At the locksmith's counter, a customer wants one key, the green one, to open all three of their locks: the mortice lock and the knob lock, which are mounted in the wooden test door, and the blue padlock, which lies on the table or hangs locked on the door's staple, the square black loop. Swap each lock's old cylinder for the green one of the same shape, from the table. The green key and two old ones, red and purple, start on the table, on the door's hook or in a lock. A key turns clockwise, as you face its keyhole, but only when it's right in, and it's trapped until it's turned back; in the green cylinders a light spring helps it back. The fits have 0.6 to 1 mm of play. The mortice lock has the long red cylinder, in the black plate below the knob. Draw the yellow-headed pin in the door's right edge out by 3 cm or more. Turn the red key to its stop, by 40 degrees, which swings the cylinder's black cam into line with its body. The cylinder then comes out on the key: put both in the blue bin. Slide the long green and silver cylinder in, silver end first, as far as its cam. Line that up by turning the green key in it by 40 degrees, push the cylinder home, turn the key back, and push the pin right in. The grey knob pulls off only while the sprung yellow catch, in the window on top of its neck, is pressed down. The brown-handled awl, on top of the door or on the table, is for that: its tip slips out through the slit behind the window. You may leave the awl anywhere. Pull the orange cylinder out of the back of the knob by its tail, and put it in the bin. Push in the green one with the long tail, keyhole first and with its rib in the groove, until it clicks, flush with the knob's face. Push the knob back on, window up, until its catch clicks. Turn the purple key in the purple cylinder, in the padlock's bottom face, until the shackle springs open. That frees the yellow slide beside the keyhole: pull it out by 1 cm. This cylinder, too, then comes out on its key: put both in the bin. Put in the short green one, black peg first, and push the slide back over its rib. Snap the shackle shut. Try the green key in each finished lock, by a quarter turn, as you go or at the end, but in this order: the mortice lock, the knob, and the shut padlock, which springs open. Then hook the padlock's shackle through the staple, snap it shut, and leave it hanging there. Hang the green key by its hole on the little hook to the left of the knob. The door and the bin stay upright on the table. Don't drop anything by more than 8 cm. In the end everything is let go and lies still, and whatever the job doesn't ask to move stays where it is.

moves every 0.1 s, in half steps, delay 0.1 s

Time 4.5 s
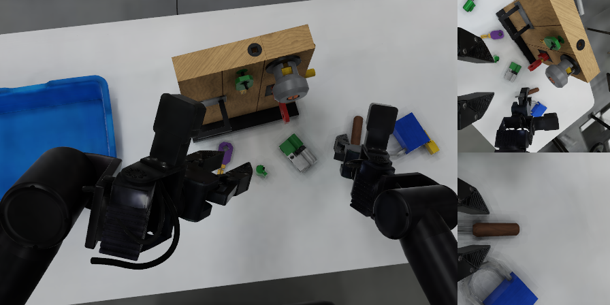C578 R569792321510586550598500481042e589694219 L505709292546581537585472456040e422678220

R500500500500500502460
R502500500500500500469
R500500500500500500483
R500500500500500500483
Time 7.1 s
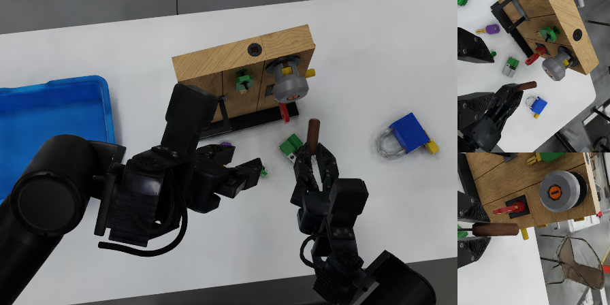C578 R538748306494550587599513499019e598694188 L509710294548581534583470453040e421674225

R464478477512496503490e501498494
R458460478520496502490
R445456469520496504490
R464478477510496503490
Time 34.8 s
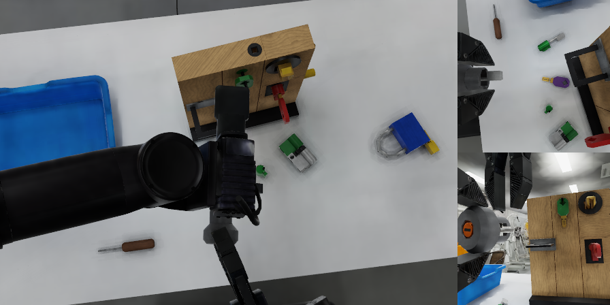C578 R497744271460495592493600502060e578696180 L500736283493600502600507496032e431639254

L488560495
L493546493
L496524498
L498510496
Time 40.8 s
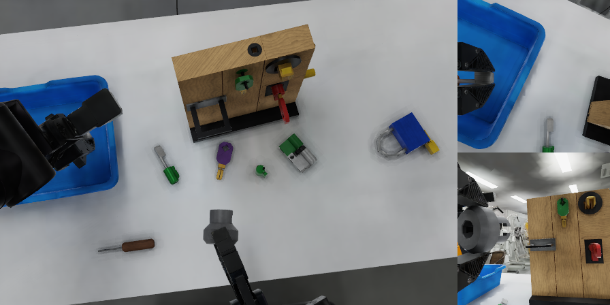C578 R497744271460495592493600502060e578696181 L432767316502596529553524419016e415642243

L472556499502510500490
L477546492500506502490
L491544489
L502544496
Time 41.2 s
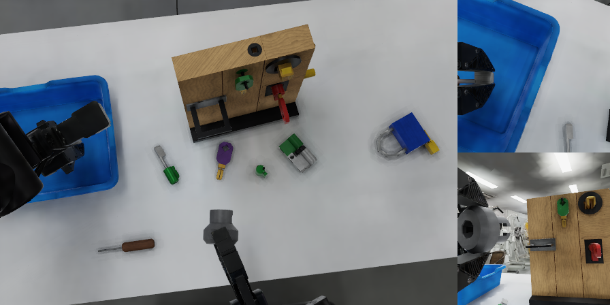C578 R497744271460495592493600502060e578696181 L426775317503595531549525417016e417647242

L503548492
L503540492
L501526494
L500522496
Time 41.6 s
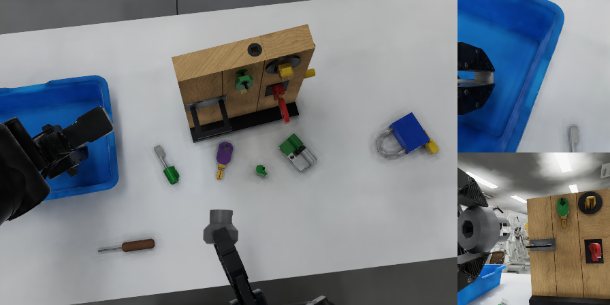C578 R497744271460495592493600502060e578696181 L426782316503595531549525417016e421653243

L500520496
L503520494
L502520496
L500518498
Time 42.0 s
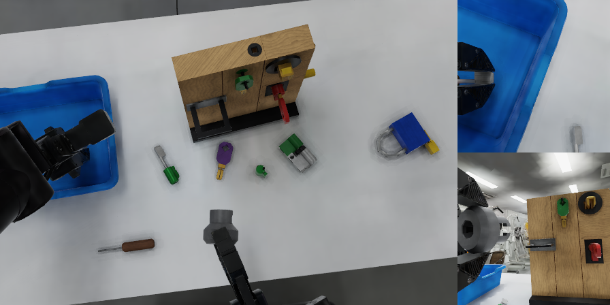C578 R497744271460495592493600502060e578696181 L426785316503595531549525417016e423657243

L500518496
L500514496
L502510496500500500517
L502504496500500500517
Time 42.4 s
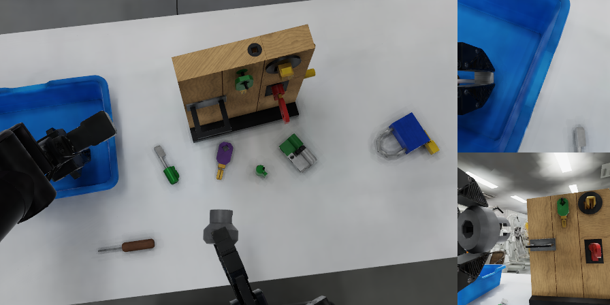C578 R497744271460495592493600502060e578696181 L426788316503595531549525417016e425659242

L500502498500500500514
L500502498500500500506
hold
hold
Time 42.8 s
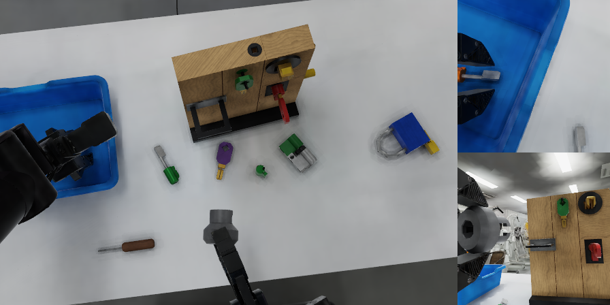C578 R497744271460495592493600502060e578696181 L427788316503595531549525417031e425658242

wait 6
L501460492
L499422486
L494388497
L493378505
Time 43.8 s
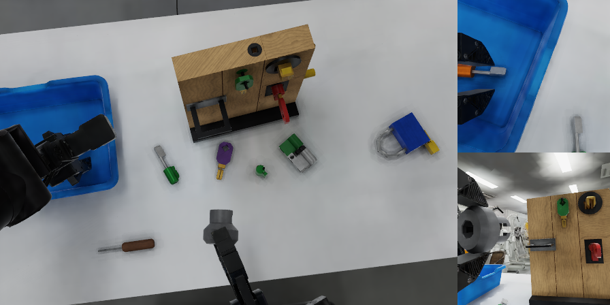C578 R497744271460495592493600502060e578696181 L427780313503596529549524416031e418650241

L501390508502496498500
L507406509502492498500
L519442508500482496500e481480486
L529470509501472494500e497504494
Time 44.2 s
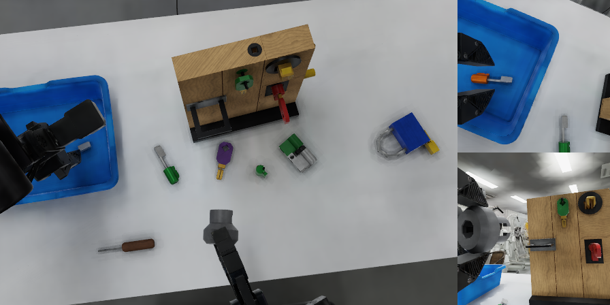C578 R497744271460495592493600502060e578696181 L427761313502595530553524419031e409637239

L540500500499466492500
L541516494499466492500
L544520498499466492500
L541522496497464492500
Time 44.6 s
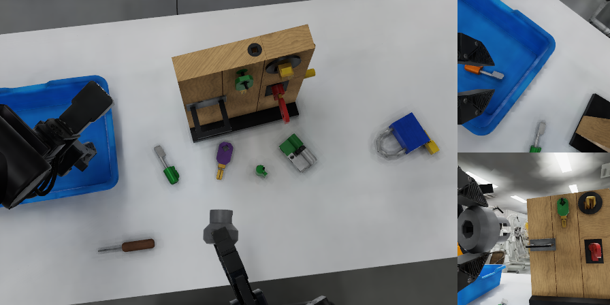C578 R497744271460495592493600502060e578696181 L434760313499595530573521435031e410640239

L542522498497462492500
L542524498499462492500
L542524498499464494500
L541524496499464492500
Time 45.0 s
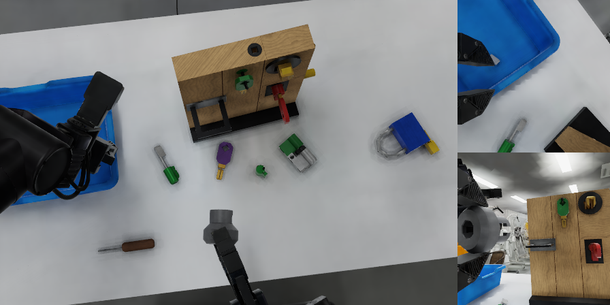C578 R497744271460495592493600502060e578696181 L442763313496596529589516458031e415646241

L542522498499466492500
L539524495499466494500
L542524498501464492500e523546494
L541526496501462492500e523548490
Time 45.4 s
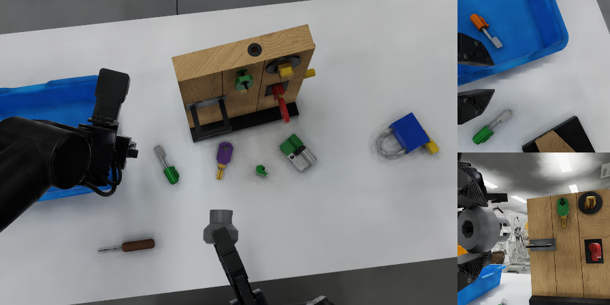C578 R497744271460495592493600502060e578696181 L449767314493596528598512483031e419653242

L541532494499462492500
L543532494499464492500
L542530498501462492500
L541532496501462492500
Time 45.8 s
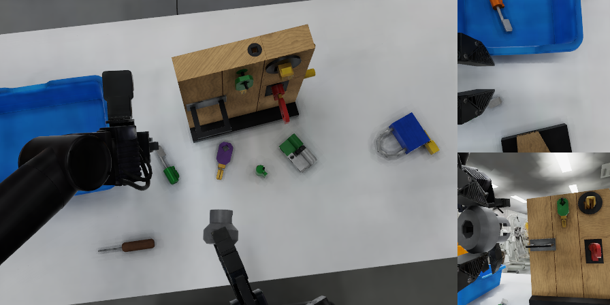C578 R497744271460495592493600502060e578696181 L456772314490596526599507512031e424661240

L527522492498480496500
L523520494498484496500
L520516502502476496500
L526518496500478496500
